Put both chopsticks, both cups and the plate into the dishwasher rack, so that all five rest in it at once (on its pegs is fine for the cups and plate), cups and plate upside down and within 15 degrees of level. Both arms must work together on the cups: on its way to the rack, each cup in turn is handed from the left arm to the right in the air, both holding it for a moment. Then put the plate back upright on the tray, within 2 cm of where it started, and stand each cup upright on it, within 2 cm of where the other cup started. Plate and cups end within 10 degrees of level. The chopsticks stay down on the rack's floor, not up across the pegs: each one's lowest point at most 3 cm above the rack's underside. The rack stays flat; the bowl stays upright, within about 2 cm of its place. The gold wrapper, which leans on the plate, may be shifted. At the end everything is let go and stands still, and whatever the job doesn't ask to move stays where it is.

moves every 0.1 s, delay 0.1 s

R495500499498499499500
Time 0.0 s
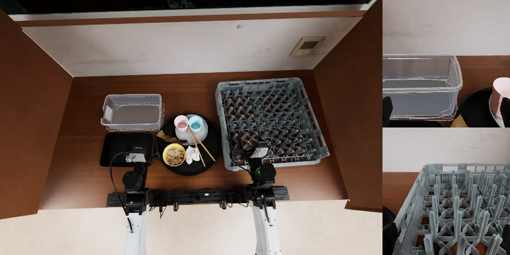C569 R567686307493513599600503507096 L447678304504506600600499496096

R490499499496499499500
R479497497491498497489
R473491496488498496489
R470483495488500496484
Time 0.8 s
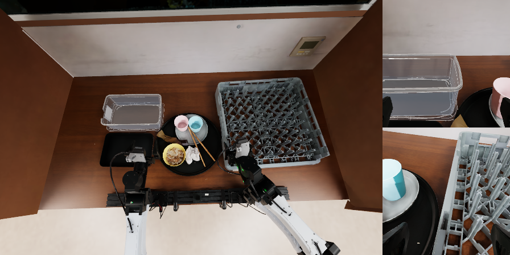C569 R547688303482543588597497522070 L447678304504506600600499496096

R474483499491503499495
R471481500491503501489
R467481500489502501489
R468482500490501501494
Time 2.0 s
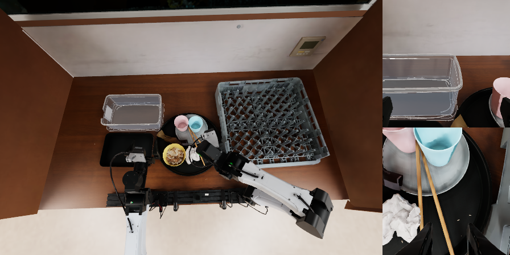C569 R519693298486583554594494534029 L447678304504506600600499496096

R482508498493497503500
R484505500495498503494
R485504502496498503494
R486505503495498502500
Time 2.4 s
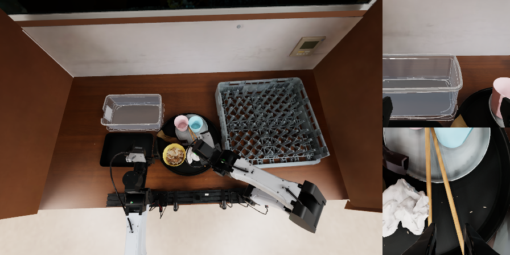C569 R517699296485587546593496537024 L447678304504506600600499496096

R487504503496498502500
R487502504497499503500
R488500504499499503500
R489499505499499502500
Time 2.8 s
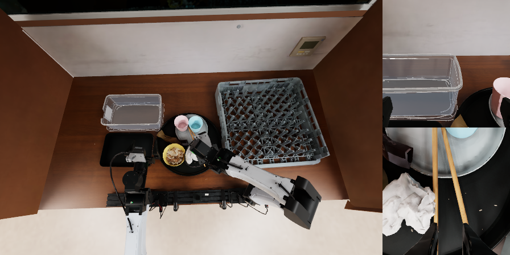C569 R515702295485590541592498538023 L447678304504506600600499496096

R490500505498499502500
R490501505498499501500
R491498505
R491495506
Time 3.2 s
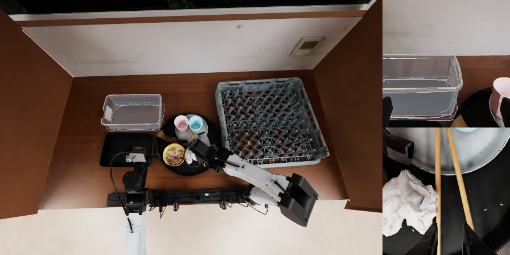C569 R514705294486591538592499539023 L447678304504506600600499496096

R491493506501499503500
R492493507502499503500
R492493507502499502500
R493493506
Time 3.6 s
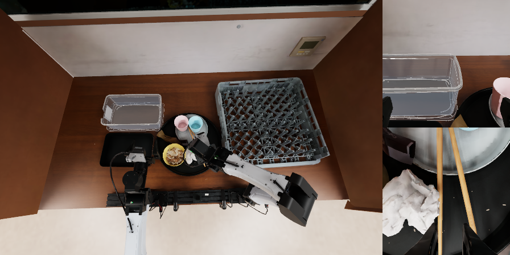C569 R514705294485591538592499539023 L447678304504506600600499496096

R493493506
R493493506
R493493506
R493494506
R493494506
R495495505
R496496504
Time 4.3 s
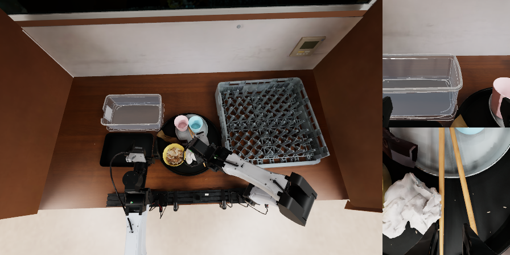C569 R513704295484591538592500539023 L447678304504506600600499496096

R496496504
R496496504
R496495504
R496496504
R497497503
R498497503
R497497503
R498497503
R498497503
R498497503
R498497503
R498497503
R498498503
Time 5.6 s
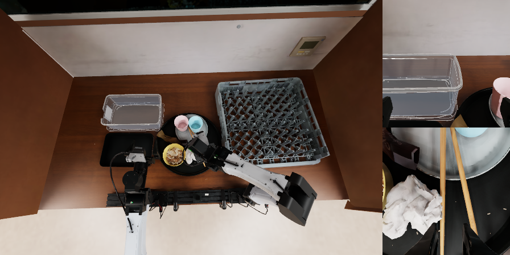C569 R512703296483591538592500540023 L447678304504506600600499496096

R499499502
hold
hold
R499503502
R498506502
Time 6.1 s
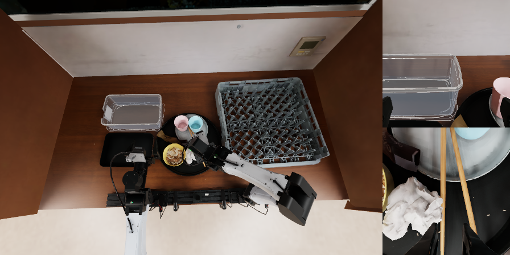C569 R512703296483591539592500540023 L447678304504506600600499496096

R497513504
R498520504
R501528503499501498500
R504534500498501497500
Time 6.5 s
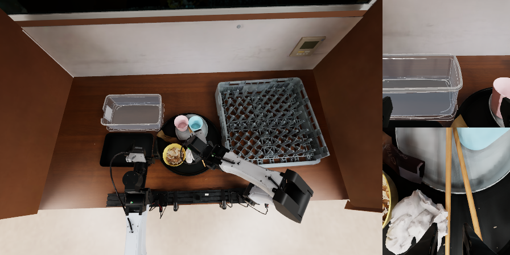C569 R508706300480589541592502540023 L447678304504506600600499496096

R509529496497501496500
R510528495497500496500
R509525495498500497500
R509526494497500497500
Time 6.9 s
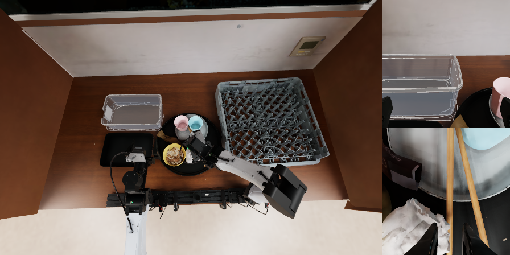C569 R508712301480589542592502539023 L447678304504506600600499496096

R511525492497500496500
R509522493497500497500
R509521493497500497500
R510519492497500496500
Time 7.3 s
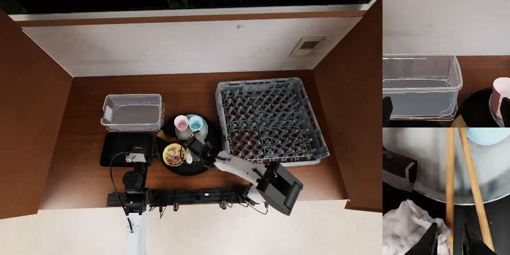C569 R508716301481589542592502539023 L447678304504506600600499496096

R510518492497500496500
R509517492497500497500
R507514494497500497500
R506511494497500497500
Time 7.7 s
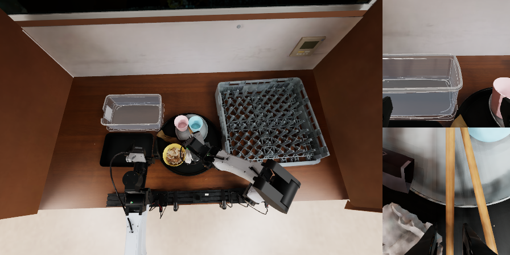C569 R508718301482589541592501539023 L447678304504506600600499496096

R506509495498500497500
R505507495
R505506495
R505506495
R505506495
R505506495
R505506495
R505506496
R505506496
R505505496
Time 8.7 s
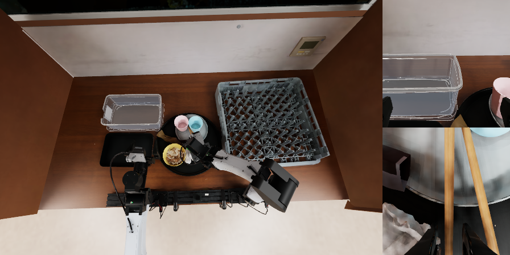C569 R508719301482590540592501539023 L447678304504506600600499496096

R505505497
R505505497
R505504497
R505504497
R505504496
R505504496
R505504496
R505504497
R505504497
R504503497
R504503497
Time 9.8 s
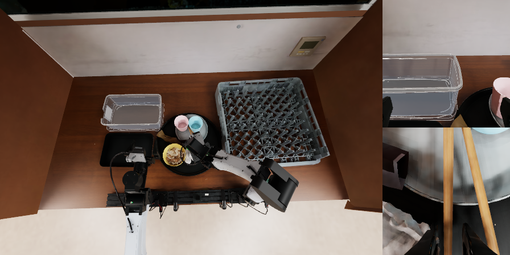C569 R508720301483590540592500539023 L447678304504506600600499496096

R504503498
R504503498
R503502498
R503503498
R503502498
R503502498
R503502498499500499477
R503503498499500499477
R503502498499500500493
R503502498499500500494
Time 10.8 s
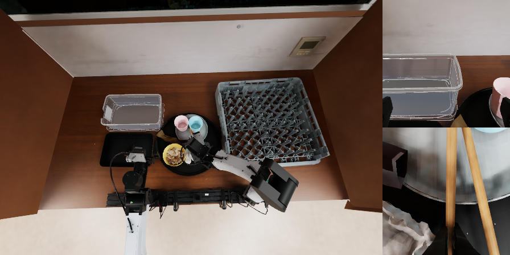C569 R508720301483590540592500539007 L447678304504506600600499496096

R502502497499500499494
R502500497498499499494
R502497498497499498494
R501490497494497497494
R498483499493496498494
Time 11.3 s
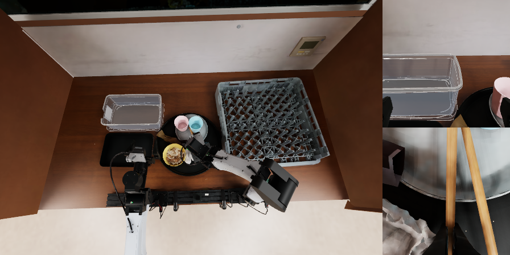C569 R510719300486592537592498539007 L447678304504506600600499496096

R496477495493494499494
R496472491494492501494
R496465488497492503494
R494456488500492506494
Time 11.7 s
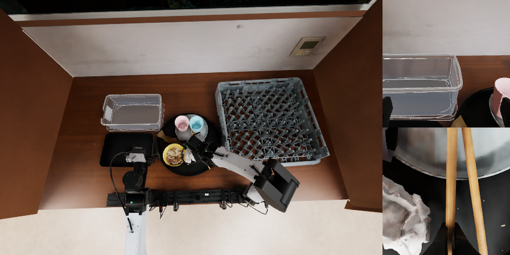C569 R514715295492596526590496544007 L447678304504506600600499496096

R493446491502494506494
R492439493502495506494
R494436500503497507494
R499437504503499507494
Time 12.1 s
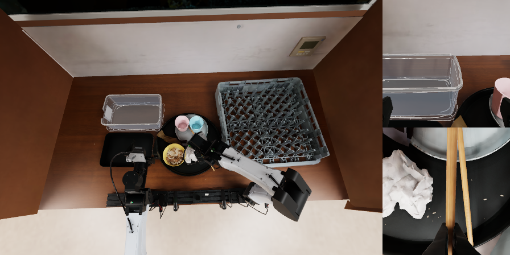C569 R516699292491597524588497547007 L447678304504506600600499496096

R512450510502502506494
R522462515502505505494
R523473514501505504494
R525479513501505504494
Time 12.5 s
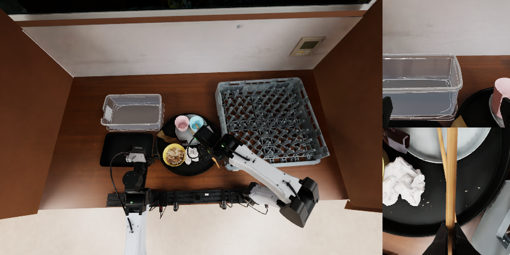C569 R523689295491597524591498541007 L447678304504506600600499496096

R528483514501505504494
R534485515501506504494
R523488509501503503494
R524490508500502503494
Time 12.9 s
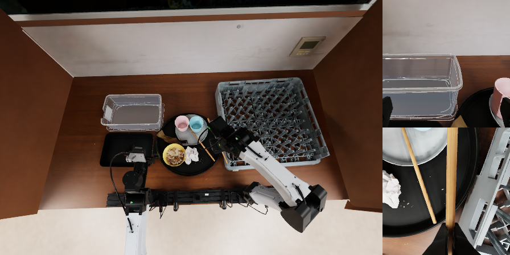C569 R534686300493596525595499532007 L447678304504506600600499496096

R528492509500503502494
R536491512500505502494
R524492507500503502494
R524492508500502502494
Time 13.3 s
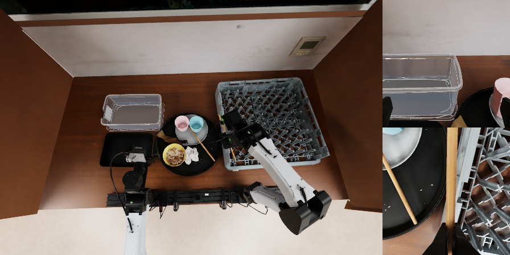C569 R545685304496597524597499524007 L447678304504506600600499496096

R528491510500503502494
R535490513500505502494
R523489511502502502494
R522490512501501502494
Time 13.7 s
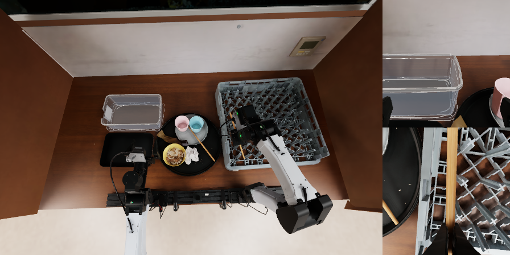C569 R557685306498598522599499516007 L447678304504506600600499496096

R527491512500502502494
R535492514500504501494
R523492510
R523493508501500502494
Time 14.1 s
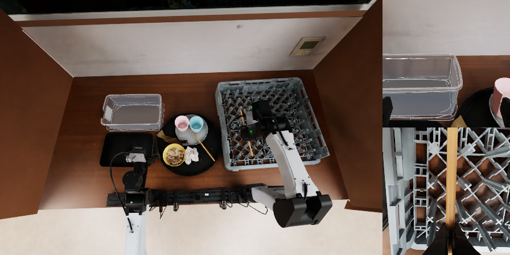C569 R567685309500598519600498509007 L447678304504506600600499496096

R528494508500500502494
R537495509499501502494
R524495508
R521498507501498501494
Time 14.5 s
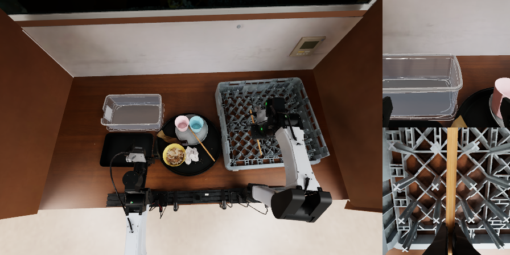C569 R579686310500599516600499504007 L447678304504506600600499496096

R520500507501498501494
R523502507
R518500508502498501494
R512500509503498501494
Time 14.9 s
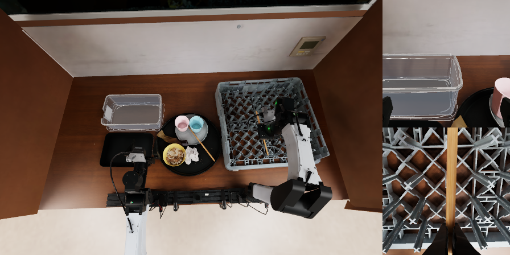C569 R586688310500599513600499504007 L447678304504506600600499496096

R509502509503498502494
R507503508503498502494
R506503506503498502494
R504504505502498502494
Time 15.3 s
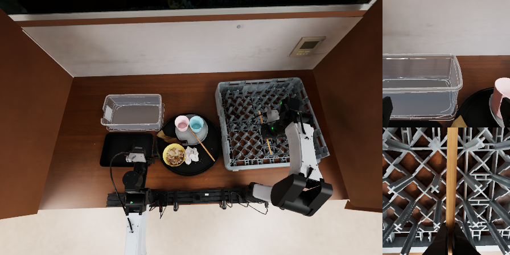C569 R589689311500599514600499504006 L447678304504506600600499496096

R502505503
R501507502
R501508501
R500509500
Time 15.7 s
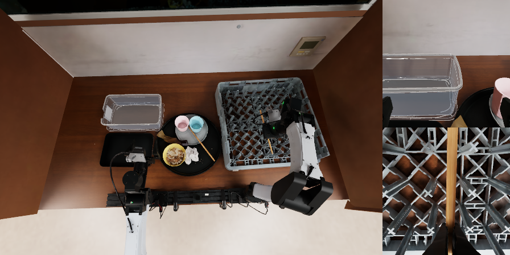C569 R591691312500599515600499505006 L447678304504506600600499496096

R499507500
R498504500
R497502501
R497502501
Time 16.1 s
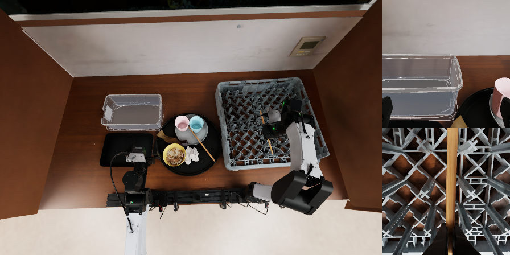C569 R592692312500599514600499505006 L447678304504506600600499496096

R497502501
R497502501
R497502501
R497502501
R498502500
R499502500
hold
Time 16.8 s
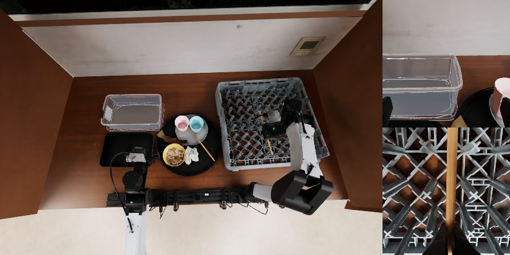C569 R591692312499599515600501506006 L447678304504506600600499496096

hold
hold
R500503500
R500506500
R500512500498500500494
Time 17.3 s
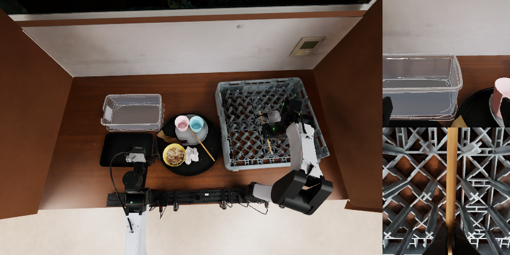C569 R591693312498599515600501506006 L447678304504506600600499496096

R500517499
R501523499496500499494
R501526498495500499494
R502526499495500499494
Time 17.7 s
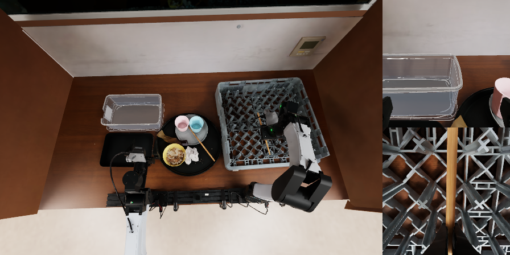C569 R591700312497599513600502506006 L447678304504506600600499496096

R502523498496500498494
R502519498497500498494
R502511498497501498494
R502509498497501498494
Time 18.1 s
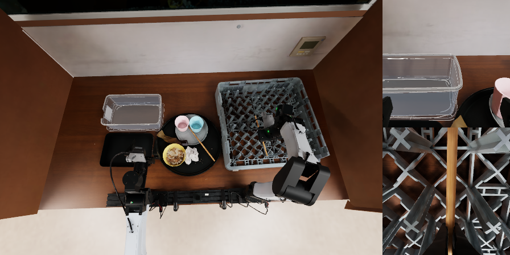C569 R591707312496599509600503506006 L447678304504506600600499496096

R503508499498501497494
R503509499498500497494
R502509498498500498494
R502508499498500498494
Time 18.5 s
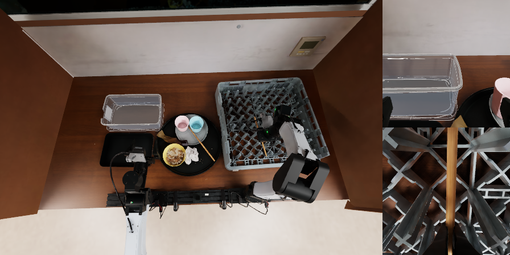C569 R591710312497600508600503506006 L447678304504506600600499496096

R502507499498500498494
R502507499498500497494
R502505499498500497494
R502503499498500497494
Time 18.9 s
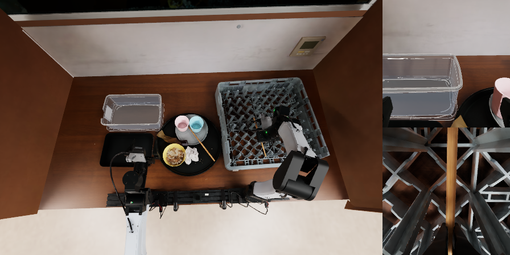C569 R591712312497600507600503506006 L447678304504506600600499496096

R502501499
hold
hold
hold
hold
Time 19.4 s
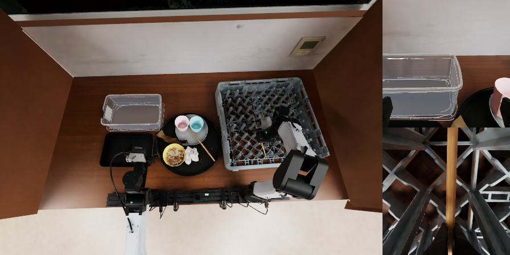C569 R592712312497600506600502506006 L447678304504506600600499496096

hold
hold
hold
R499500501500501500514
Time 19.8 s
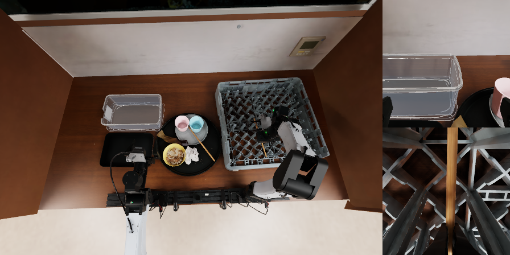C569 R592712312499600506600501506006 L447678304504506600600499496096

R499500500500501501509
R499500500500501501506
hold
hold
